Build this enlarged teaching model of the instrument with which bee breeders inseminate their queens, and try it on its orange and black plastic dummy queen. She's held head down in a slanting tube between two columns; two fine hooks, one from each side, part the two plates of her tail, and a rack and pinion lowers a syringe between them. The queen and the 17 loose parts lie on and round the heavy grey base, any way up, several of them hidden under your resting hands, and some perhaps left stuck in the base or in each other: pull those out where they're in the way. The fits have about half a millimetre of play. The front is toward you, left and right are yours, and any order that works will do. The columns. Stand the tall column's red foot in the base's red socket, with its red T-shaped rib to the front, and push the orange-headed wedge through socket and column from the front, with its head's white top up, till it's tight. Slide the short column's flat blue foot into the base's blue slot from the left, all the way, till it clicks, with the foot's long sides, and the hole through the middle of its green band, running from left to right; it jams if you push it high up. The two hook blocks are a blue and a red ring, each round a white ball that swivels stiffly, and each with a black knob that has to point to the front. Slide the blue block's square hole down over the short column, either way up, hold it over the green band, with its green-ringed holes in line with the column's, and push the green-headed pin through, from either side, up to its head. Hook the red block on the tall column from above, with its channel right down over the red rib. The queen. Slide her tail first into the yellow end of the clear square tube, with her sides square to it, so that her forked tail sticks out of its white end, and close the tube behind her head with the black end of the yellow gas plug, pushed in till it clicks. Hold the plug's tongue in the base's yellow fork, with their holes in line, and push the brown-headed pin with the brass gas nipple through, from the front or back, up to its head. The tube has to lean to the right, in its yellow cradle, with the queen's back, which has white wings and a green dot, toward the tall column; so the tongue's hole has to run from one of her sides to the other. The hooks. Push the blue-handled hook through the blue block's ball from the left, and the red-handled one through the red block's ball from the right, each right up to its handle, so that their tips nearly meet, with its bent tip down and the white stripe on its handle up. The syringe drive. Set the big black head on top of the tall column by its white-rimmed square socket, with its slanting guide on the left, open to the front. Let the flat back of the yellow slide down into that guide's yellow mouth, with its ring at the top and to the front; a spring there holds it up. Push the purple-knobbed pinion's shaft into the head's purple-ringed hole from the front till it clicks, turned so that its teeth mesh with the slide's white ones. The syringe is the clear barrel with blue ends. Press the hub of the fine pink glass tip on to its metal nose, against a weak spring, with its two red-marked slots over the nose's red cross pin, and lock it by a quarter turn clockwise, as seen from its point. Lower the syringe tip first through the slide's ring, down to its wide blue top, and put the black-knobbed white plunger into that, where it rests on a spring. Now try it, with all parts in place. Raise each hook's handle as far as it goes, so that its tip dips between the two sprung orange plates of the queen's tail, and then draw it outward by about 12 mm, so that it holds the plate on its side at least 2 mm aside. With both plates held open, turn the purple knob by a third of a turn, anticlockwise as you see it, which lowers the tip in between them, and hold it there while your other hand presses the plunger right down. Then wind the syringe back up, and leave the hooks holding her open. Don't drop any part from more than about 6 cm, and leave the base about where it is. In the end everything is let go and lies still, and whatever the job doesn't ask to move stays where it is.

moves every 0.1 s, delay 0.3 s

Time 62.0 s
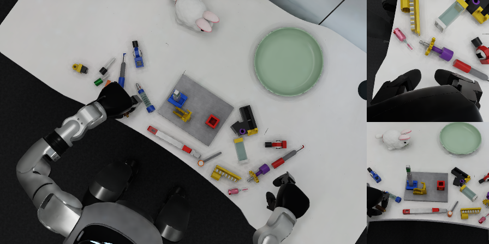C586 R564835225471594518551500586021e539800166 L462846280508598485587500550015e410805240

hold
L500503500
L500506500
L500507500
L500509499
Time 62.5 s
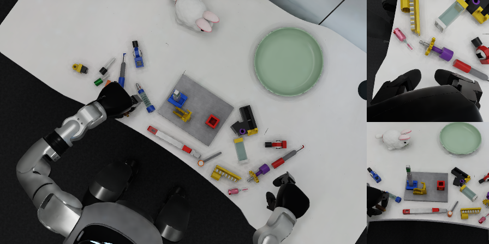C586 R564835225471594518551500586021e539800166 L462845280509598485587500550015e410806240

L500509500
L499508500
L499508499
L500509499
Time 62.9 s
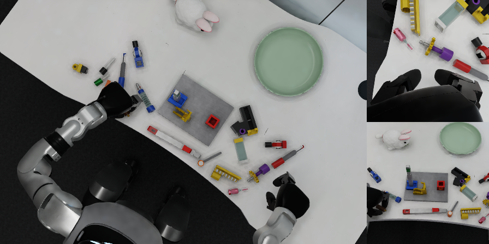C586 R564835225471594518551500586021e539800166 L462847280510598485586499550015e410806240

L500508499
L499505499
L500503499
L500502499
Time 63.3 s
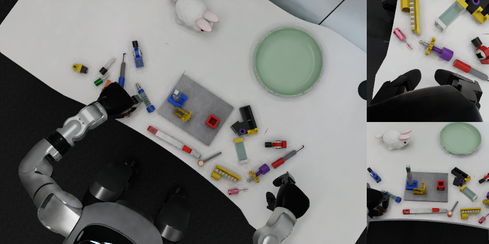C586 R564835225471594518551500586021e539800166 L462850280510598485586499550015e411807240

L500502499
L499502499
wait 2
L500501500500501500518
L500501500500501500518
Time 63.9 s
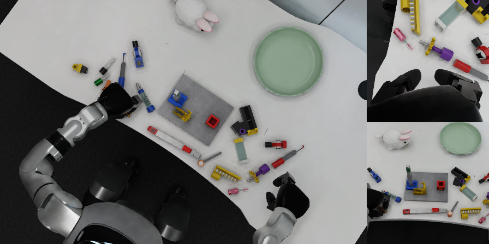C586 R564835225471594518551500586021e539800166 L462850280509598485587499550015e411807240

L500501500500501500514
L498501499500500500509
L498502499499500501508
L498502499499499501507
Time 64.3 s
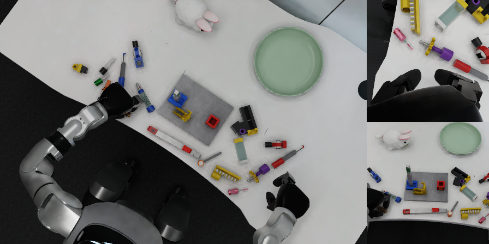C586 R564835225471594518551500586021e539800166 L462850280510598486587498549020e411807240

L498502499499499501506
L498502499499500501506
L498501499499500501506
L499501499500500500506
L499501499500500500506
L499501499500500500506
L499501499500500501506
L499501499500500501506
L499501500500500500506
L499494501500500500506
L498488502500500500506
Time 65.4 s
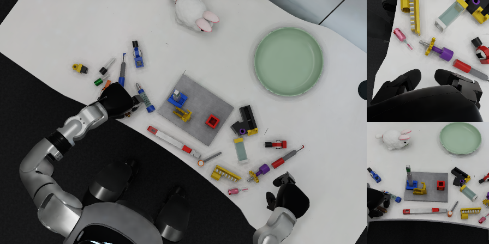C586 R564835225471594518551500586021e539800166 L462850280510598486587498549021e411807240

L499481503500500500506
L503475505501500497506
L502477508502500496505
L499483509502500496505
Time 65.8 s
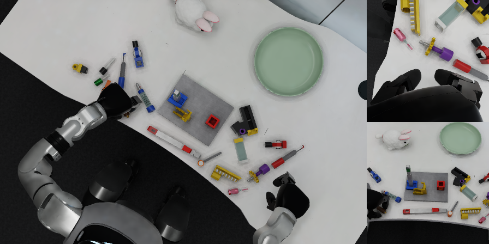C586 R564835225471594518551500586021e539800166 L460849279505598484587503549023e410806240

L498488510502500496505
L498490509502500496505
L498490510502499496500
L499489510502500496500
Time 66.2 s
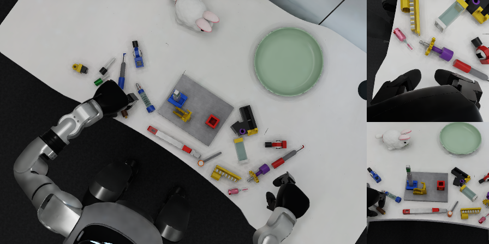C586 R564835225471594518551500586021e539800166 L458845281505598483587504549023e408804241

L499490509502500496500
L500490509503500496500
L503490508503500496500
L504491507503500496500
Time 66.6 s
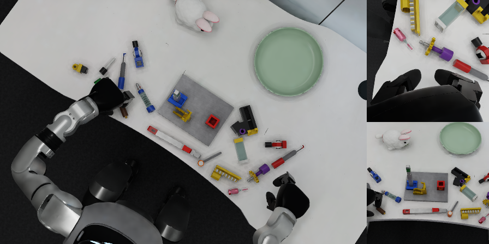C586 R564835225471594518551500586020e539800166 L455845282505598482587504549024e407803241

L506491506502500496500
L506491506503500496500
L506491506503500496500
L506491506503500496500
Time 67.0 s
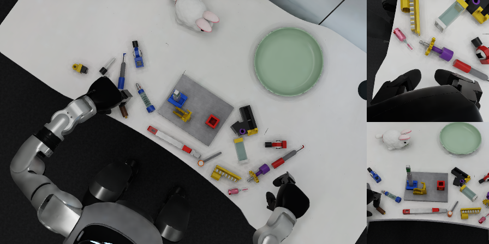C586 R564835225471594518551500586020e539800166 L454844283505598483587504549024e407802241

L505492505502500497500
L504495503
L502497501
hold
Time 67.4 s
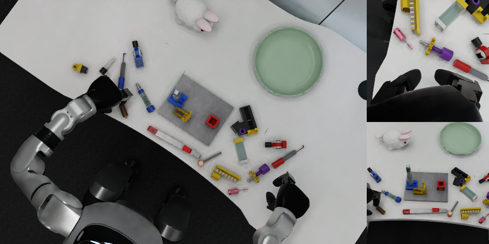C586 R564835225471594518551500586020e539800166 L455843284508598484587501550024e407802241

hold
hold
hold
L505502496500504500500
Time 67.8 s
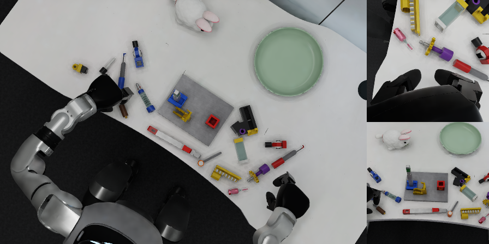C586 R564835225471594518551500586020e539800166 L456842284508598485587500550024e408802242

L509504492500507500500
L513506489500511500500
L513508488500512501500
L508511491500508501500
L503514494499503501500
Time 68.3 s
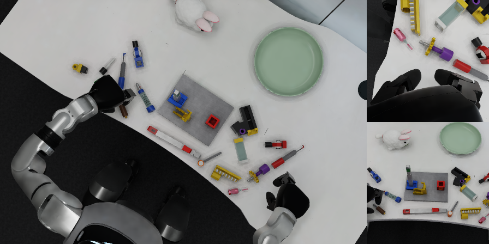C586 R564835225471594518551500586020e539800166 L458842282509598485590499544024e408802242

L500511496
L500510497
L500510497
L500511497
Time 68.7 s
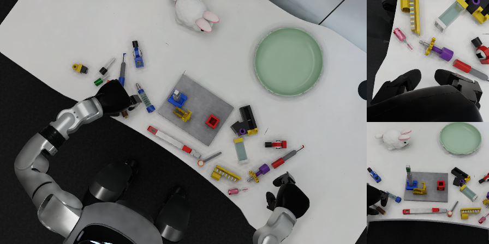C586 R564835225471594518551500586020e539800166 L460845280508598484592499538024e410803243

L500511497
L500512497
L500512497
L500508497
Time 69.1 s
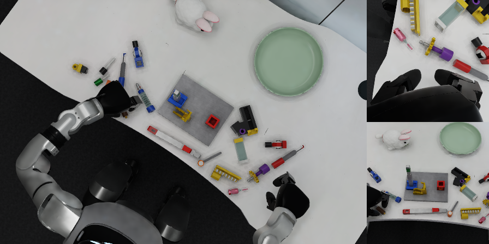C586 R564835225471594518551500586020e539800166 L461847280508598484592499538024e410804242

L500505498
L501503498
L500503498
L500503498
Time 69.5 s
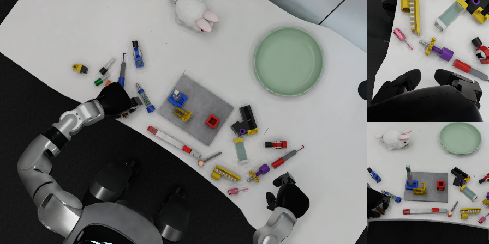C586 R564835225471594518551500586020e539800166 L461849280508598484592499538024e411805242

L501503498
L500503499
L500502499
L500502498
L500502498
L500502498
